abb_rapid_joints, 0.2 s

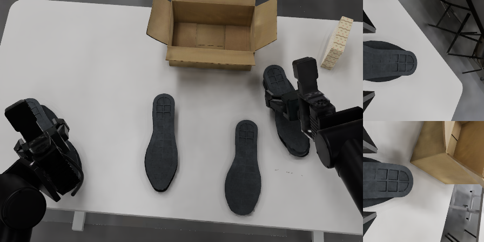R joints -57 -26 70 -50 -60 24 3, 662 -177 49, 64 31 -70, 44 -90 1, 79. L joints 4 21 5 -119 68 43 76, 431 375 127, 51 49 -71, 69 -73 0, 78. Camera 142 6 1094, 36 5 -93, 15 -99 0
T_ROB_R: MoveAbsJ [-56.5,-25.8,69.9,-49.6,-60.1,23.6,3.2], vmax, fine, tool0;
T_ROB_R: g_MoveTo 78.9;
T_ROB_L: MoveAbsJ [4.1,20.9,5.0,-118.6,68.5,42.6,75.7], vmax, fine, tool0;
T_ROB_L: g_MoveTo 78.5;

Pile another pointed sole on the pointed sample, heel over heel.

T_ROB_R: MoveAbsJ [-56.3,-25.1,70.0,-48.5,-60.0,23.1,3.6], vmax, fine, tool0;
T_ROB_R: g_MoveTo 75.2;
T_ROB_L: g_MoveTo 79.3;
